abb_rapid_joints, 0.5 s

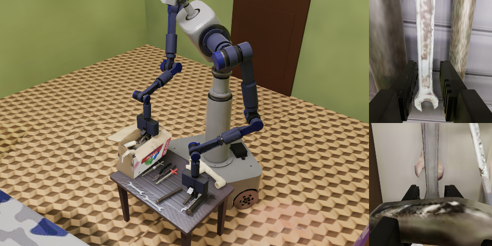R joints -45 114 60 -57 -15 77 4, 449 45 164, 4 2 -100, 57 -82 0, 19. L joints 68 88 -81 -77 0 65 -48, 272 459 37, 0 0 -100, 62 -78 0, 18. Base. Head 0 75. Camera 675 1684 1408, -22 -79 -56, -96 27 0
T_ROB_R: MoveAbsJ [-45.2,114.0,59.7,-57.4,-15.3,76.9,3.7], vmax, fine, tool0;
T_ROB_R: g_MoveTo 19.2;
T_ROB_L: MoveAbsJ [68.3,87.7,-81.1,-77.4,-0.4,64.6,-47.5], vmax, fine, tool0;
T_ROB_L: g_MoveTo 18.1;
Set_base [0.0,0.0,0.0];
Set_head [-0.1,74.9];

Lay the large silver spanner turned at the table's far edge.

T_ROB_R: g_MoveTo 18.5;
T_ROB_L: MoveAbsJ [68.1,87.7,-81.1,-76.7,-0.4,64.0,-47.6], vmax, fine, tool0;
T_ROB_L: g_MoveTo 17.6;
Set_head [0.0,74.8];
